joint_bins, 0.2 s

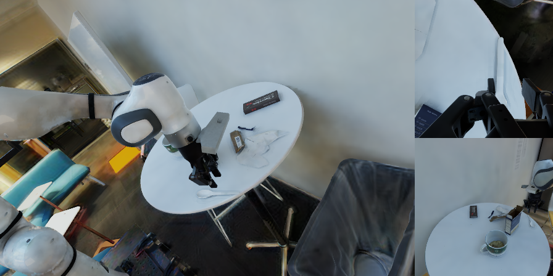R joints 23 3 -54 -129 4 128 -149, 444 -254 74, -4 3 -100, -91 -41 2, 35. Camera 243 -757 516, 39 77 -50, 60 -63 -49

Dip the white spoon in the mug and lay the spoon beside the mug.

128 130 128 126 128 132 127 107
